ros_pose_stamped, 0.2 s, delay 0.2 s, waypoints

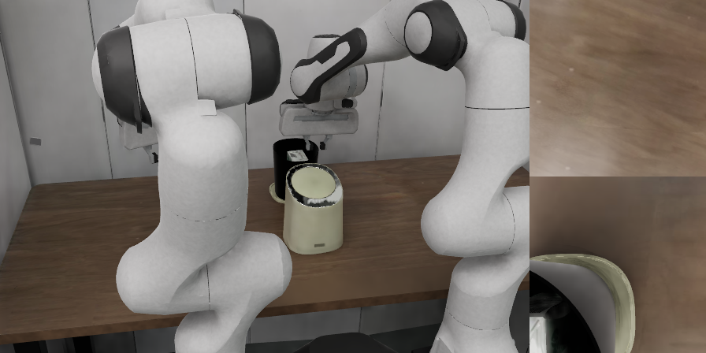R 592 -155 126, -1 5 -100, -9 -99 -5, 23. L 429 238 234, 0 0 -100, 24 -97 0, 63. Camera -704 366 782, 84 -25 -47, -28 -96 0
right_pose: {position: {x: 0.5920, y: -0.1553, z: 0.1261}, orientation: {x: -0.999, y: 0.046, z: 0.008, w: 0.025}}
right_gripper: {position: 0.0226}
left_pose: {position: {x: 0.4291, y: 0.2383, z: 0.2337}, orientation: {x: -0.993, y: -0.120, z: 0.002, w: 0.001}}
left_gripper: {position: 0.0626}

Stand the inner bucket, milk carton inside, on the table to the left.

right_pose: {position: {x: 0.5884, y: -0.1549, z: 0.1252}, orientation: {x: -0.999, y: 0.049, z: 0.001, w: 0.024}}
right_gripper: {position: 0.0244}
left_pose: {position: {x: 0.4290, y: 0.2389, z: 0.2338}, orientation: {x: -0.993, y: -0.117, z: 0.002, w: 0.001}}
